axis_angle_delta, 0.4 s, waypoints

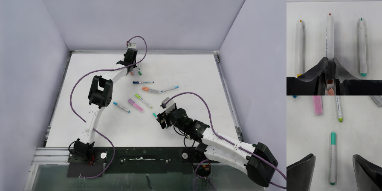R 201 -102 97, 66 56 -50, 65 -76 1, 60. L 624 95 46, 82 2 -57, 1 -100 -2, 11. Camera -164 13 954, 50 -1 -87, 0 -100 1

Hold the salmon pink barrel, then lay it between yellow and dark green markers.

right position: -2.4 -1.8 -2.5; rotation: -0.46 0.85 -0.26 3.6; gripper: 6.0
left position: 0.3 0.0 -1.4; rotation: -0.54 -0.72 0.44 1.4; gripper: 0.0
